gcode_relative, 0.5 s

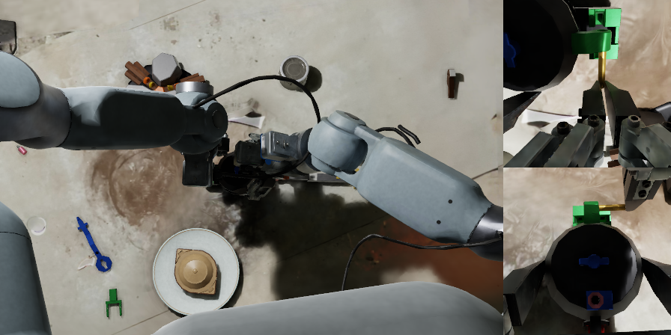R 349 17 64, 10 57 -82, 99 -17 0, 82. L 395 67 66, 8 -2 -100, 17 99 0, 5. Camera 117 19 1204, 20 -3 -98, -14 -99 0

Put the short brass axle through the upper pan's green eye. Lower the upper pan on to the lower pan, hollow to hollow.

T1 G91 G1 X0.1 Y-0.1 Z-0.1 A0.0 B0.0 C0.0 S40.6
T2 G91 G1 X-0.7 Y0.2 Z-0.1 A-0.1 B0.1 C0.2 S0.0
